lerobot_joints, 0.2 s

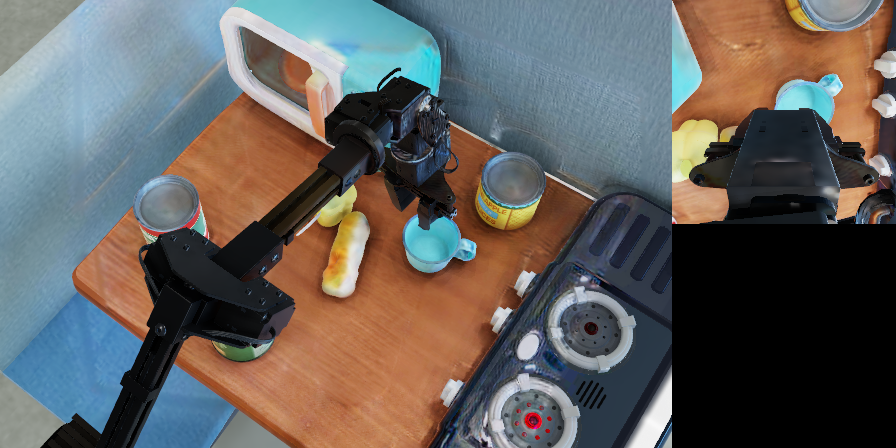R joints -3 46 -36 -9 80 9, 457 -51 72, -2 -17 -99, -20 -97 17, 24. Camera 45 -224 859, 39 26 -88, 55 -84 0
{"j1.pos": -3.3, "j2.pos": 46.3, "j3.pos": -35.8, "j4.pos": -9.1, "j5.pos": 80.1, "j6.pos": 9.2, "grip.pos": 51}

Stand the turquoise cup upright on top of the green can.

{"j1.pos": -3.3, "j2.pos": 48.1, "j3.pos": -33.7, "j4.pos": -9.3, "j5.pos": 77.2, "j6.pos": 10.6, "grip.pos": 50}
